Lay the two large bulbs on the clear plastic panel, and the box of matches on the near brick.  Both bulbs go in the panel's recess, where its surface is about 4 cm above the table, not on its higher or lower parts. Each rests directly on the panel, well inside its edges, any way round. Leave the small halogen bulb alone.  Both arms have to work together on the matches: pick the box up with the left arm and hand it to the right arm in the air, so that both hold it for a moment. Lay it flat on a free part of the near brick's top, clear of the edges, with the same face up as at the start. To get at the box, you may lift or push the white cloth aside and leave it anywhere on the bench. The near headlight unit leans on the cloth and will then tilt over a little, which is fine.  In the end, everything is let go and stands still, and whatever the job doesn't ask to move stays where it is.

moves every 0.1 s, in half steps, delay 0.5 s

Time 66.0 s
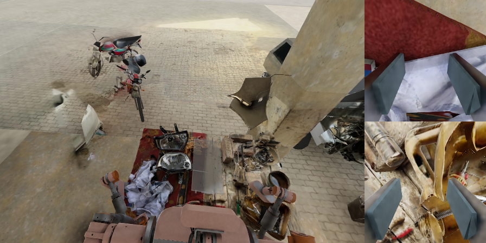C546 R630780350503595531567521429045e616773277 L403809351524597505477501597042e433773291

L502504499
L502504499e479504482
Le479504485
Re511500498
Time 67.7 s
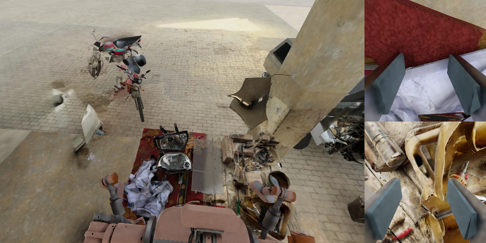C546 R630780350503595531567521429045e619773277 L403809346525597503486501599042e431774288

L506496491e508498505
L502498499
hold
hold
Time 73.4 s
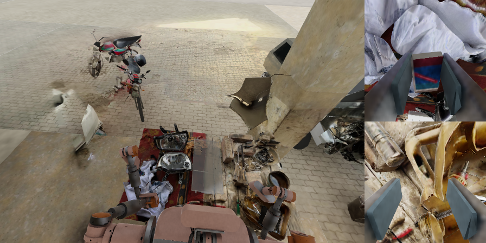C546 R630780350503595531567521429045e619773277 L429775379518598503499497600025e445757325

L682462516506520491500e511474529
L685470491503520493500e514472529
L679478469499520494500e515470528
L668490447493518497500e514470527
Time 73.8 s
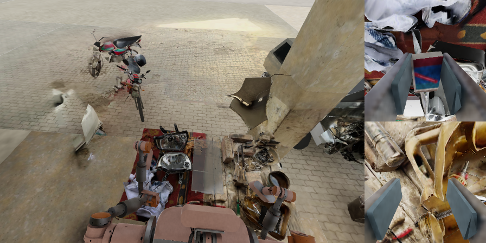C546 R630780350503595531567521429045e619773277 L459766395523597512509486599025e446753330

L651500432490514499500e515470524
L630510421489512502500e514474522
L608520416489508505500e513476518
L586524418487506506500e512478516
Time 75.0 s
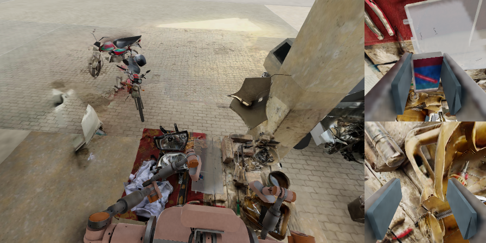C546 R630780350503595531567521429045e619773277 L536766366526596493527500596025e453739343

hold
R496500500e498500501
R487500506500504504500e494500506
R476500510498510508500e489498512
R462500514497512511500e484496519
R449498520497514514500e477496524
R438498522496518517500e473494529
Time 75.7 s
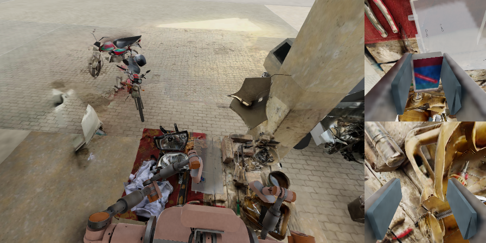C546 R630780350503595531567521429045e619773277 L537767365526596492527501596025e454738343

R430494525496520519500e471492532
R423492524492520521500e467488537
R417488526491522520500e463486539
R410484526490524518500e462484540
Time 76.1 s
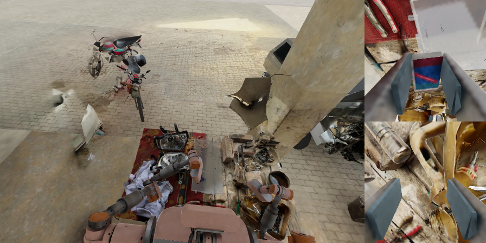C546 R623780353499596529557525422045e616773280 L537767365526596492527501596025e454738343

R406482523488524519500e459482540
R405478522487524517500e457480541
R406476519486526516500e457478541
R405472514487526513500e458476538
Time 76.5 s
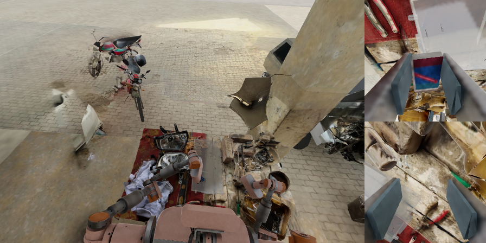C546 R610779357490596526541528413045e611771286 L537767365526596492527501596025e454738343

R409470509486524511500e458474535
R413470507486522508500e458474535
R418470504487522506500e461474532
R423470501487520506500e463474528
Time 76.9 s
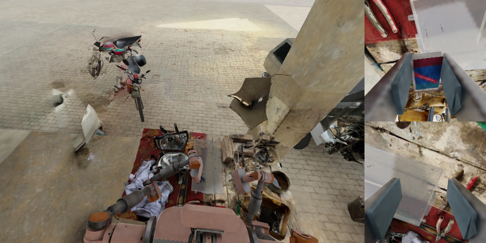C546 R588775362481596520514523404045e601766295 L537767365526596492527501596025e454738343

R431472498489520505500e466474526
R440474498489518502500e469476522
R446476496491514501500e472478520
R455478495493514500500e477480517
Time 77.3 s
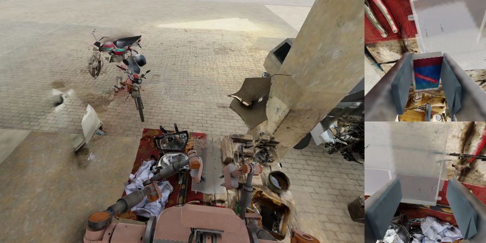C546 R570769364477596514493512401045e593761302 L537767365526596492527501596025e454738343

R465482496494510499500e481484512
R475488497496506498500e486488508
R487494499e493494504
R494498499e497498499
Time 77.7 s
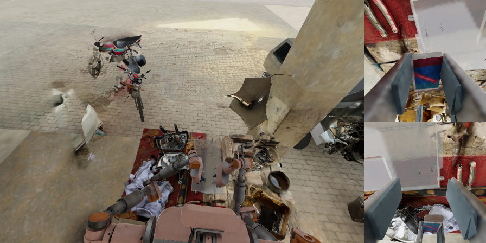C546 R557764364476597509477504403045e587756307 L537767365526596492527501596025e454738343

hold
hold
hold
hold
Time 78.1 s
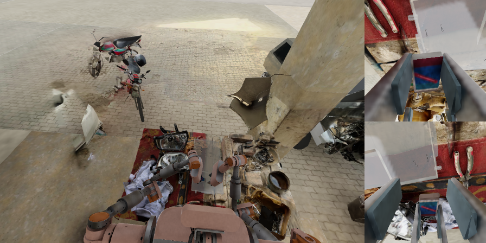C546 R551762363477597508472501404045e584754309 L537767365526596492527501596025e454738343

R483512503e500502496
R449536508e501508490
R442542505500496500500e501508490
R471524499e500506493
R493506500
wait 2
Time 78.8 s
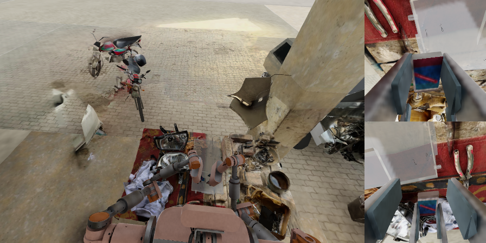C546 R548763364478597508471501404045e583754309 L537767365526596492527501596025e454738343

hold
R498500501500500500495
R497500502500500500495
R497500502500500500494e527500516
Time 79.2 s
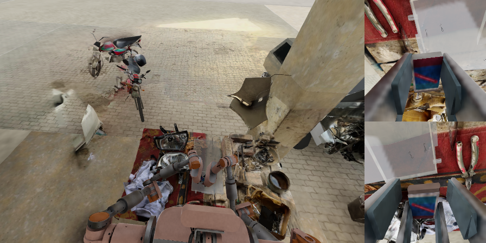C546 R543767364478597507473501404045e584755308 L537767365526596492527501596025e454738343

R498500501500500500494e526500515
R501500502502496499494
R500500500500500500494
R500500500500500500494
R500500500500500500494
R500500500500500500494
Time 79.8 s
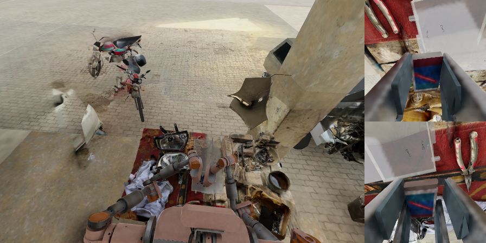C546 R542768364477597506473500404036e585755309 L537767365526596492527501596025e454738343

R500500500500500500494
R500500500500500500494
R500500500500500500495
R500500500500500500507
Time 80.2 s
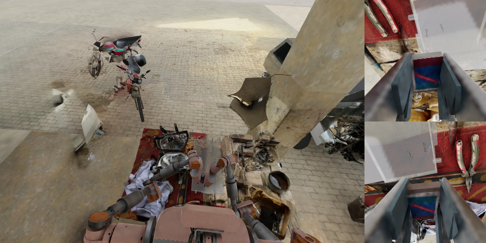C546 R542768364478597507473500404027e586755310 L537767365526596492527501596025e454738343

hold
hold
hold
hold
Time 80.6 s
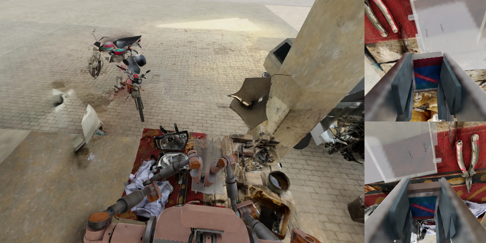C546 R542768364478597507473500404026e586755310 L537767365526596492527501596025e454738343

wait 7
L500500500500500500525
L500500500500500500526
L500500500500500500509
hold
hold
